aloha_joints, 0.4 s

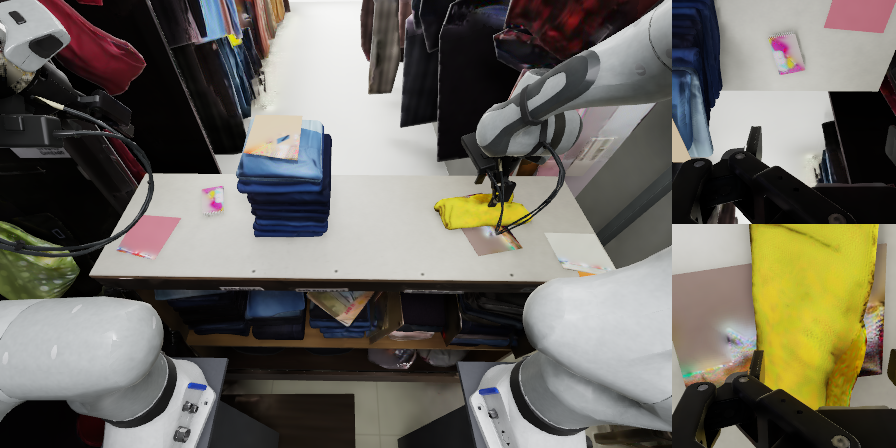R joints -26 14 20 -135 -8 147 84, 505 -405 78, -1 0 -100, 99 11 -1, 87. L joints 3 -63 9 -160 6 126 8, 348 416 394, 47 2 -88, -1 100 2, 88. Camera -106 2 705, 63 2 -78, 1 -100 -1
[0.052, -1.098, 0.156, -2.800, 0.098, 2.192, 0.136, 1.00, -0.462, 0.239, 0.343, -2.361, -0.135, 2.573, 1.469, 1.00]

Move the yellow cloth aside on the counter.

[0.052, -1.098, 0.156, -2.800, 0.098, 2.192, 0.136, 1.00, -0.420, 0.358, 0.290, -2.344, -0.212, 2.673, 1.524, 1.00]
